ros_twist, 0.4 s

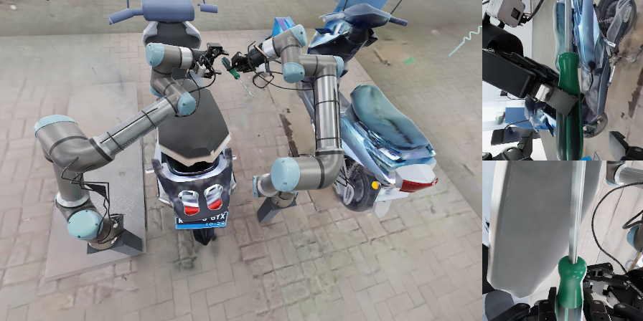R 431 -225 1114, 32 70 -64, -21 71 67, 32. L 469 -201 1118, 23 -91 -34, -9 33 -94, 87. Camera -338 14 1728, 45 -23 -86, -25 -96 13

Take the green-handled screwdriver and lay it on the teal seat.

right_twist: {linear: {x: 0.000, y: 0.000, z: 0.000}, angular: {x: 0.00, y: 0.00, z: 0.00}}
right_gripper: {position: 0.000}
left_twist: {linear: {x: -0.008, y: 0.025, z: 0.011}, angular: {x: 0.00, y: 0.00, z: 0.00}}
left_gripper: {position: 0.088}
